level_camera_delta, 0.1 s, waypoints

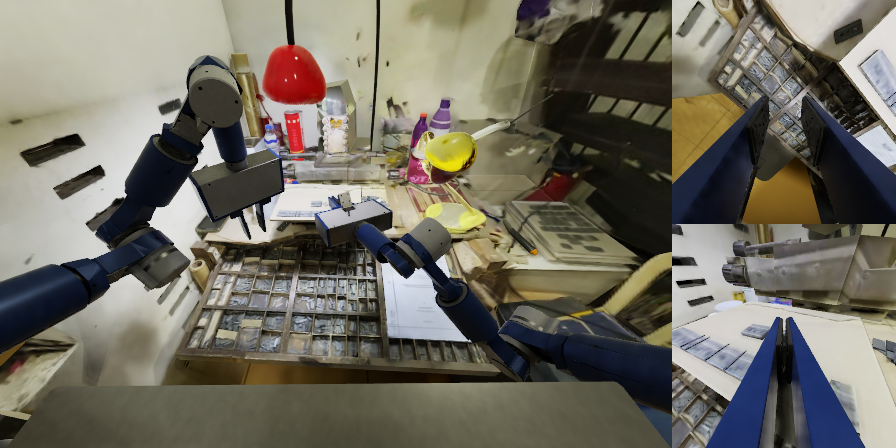R -13 370 506, -37 24 90, 93 1 38, 1. L -193 358 388, -9 99 10, 75 0 66, 30. Base. Head 0 42. Camera 513, -1 67 75, 100 1 0

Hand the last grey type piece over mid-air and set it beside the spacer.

R499502501500499500499 L500500500500500500501 B500500500 E500498
